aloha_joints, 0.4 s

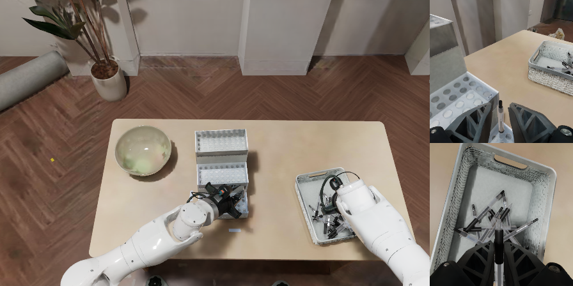R joints 35 -35 -59 -87 95 47 2, 508 -389 157, 33 -10 -94, 42 -88 24, 9. L joints 42 -55 -26 -102 -63 33 17, 526 -50 188, 64 -59 -49, -69 -72 -2, 16. Camera 68 8 1300, 50 2 -87, 6 -100 0
[0.733, -0.968, -0.454, -1.775, -1.108, 0.583, 0.290, 0.19, 0.620, -0.613, -1.033, -1.526, 1.661, 0.826, 0.027, 0.10]

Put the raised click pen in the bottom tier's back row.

[0.702, -1.027, -0.482, -1.793, -1.164, 0.657, 0.348, 0.29, 0.726, -0.763, -1.273, -1.538, 0.892, 0.401, 0.554, 0.00]
